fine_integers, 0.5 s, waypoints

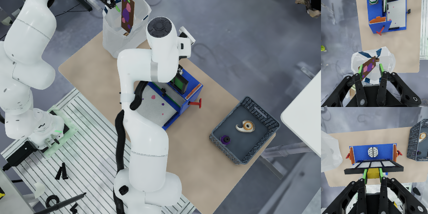R 603 8 352, 24 2 -97, -1 -100 -3, 35. L 678 374 368, 18 -26 -95, -98 6 -20, 54. Camera 255 -259 1183, 21 20 -96, 68 -73 0
60261,823,35197,-30948,222,-3748,3495,67780,37378,36802,20692,-22506,4926,5390

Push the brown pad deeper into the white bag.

60456,1068,34764,-30966,137,-3715,0,71938,41495,36103,22142,-23207,4309,5381
